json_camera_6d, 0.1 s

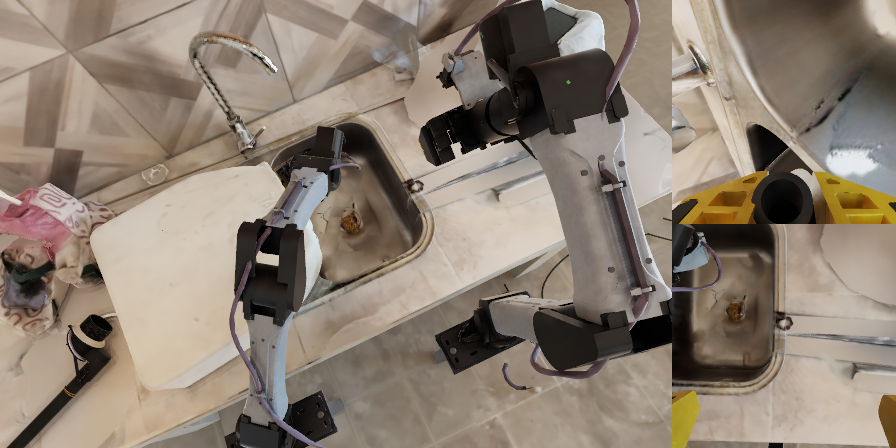R 196 -143 603, -9 -6 99, 91 -42 6, 94. L -125 -109 942, -60 -8 80, 44 80 41, 20. Camera 845, -13 -37 -92
{"right": {"position": [0.196, -0.143, 0.603], "rotation": [-0.410, -0.907, -0.094, 0.908, -0.416, 0.057], "gripper": 0.094}, "left": {"position": [-0.125, -0.109, 0.942], "rotation": [0.669, -0.597, 0.442, 0.440, 0.798, 0.412], "gripper": 0.020}}

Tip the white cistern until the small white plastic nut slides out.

{"right": {"position": [0.196, -0.143, 0.603], "rotation": [-0.410, -0.907, -0.095, 0.907, -0.416, 0.057], "gripper": 0.094}, "left": {"position": [-0.077, -0.093, 0.919], "rotation": [0.787, -0.468, 0.403, 0.320, 0.867, 0.383], "gripper": 0.000}}
